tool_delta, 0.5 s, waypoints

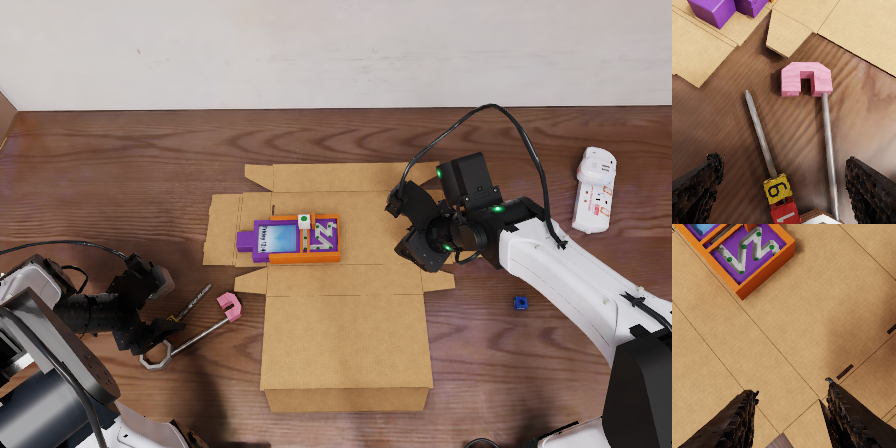R 115 696 363, -42 85 33, 62 0 78, 40. L -290 750 262, 59 75 31, 54 -7 -84, 72. Camera 818, -1 87 50, 100 1 0

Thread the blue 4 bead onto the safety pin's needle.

R365548450458507554501 L442528460528500477501
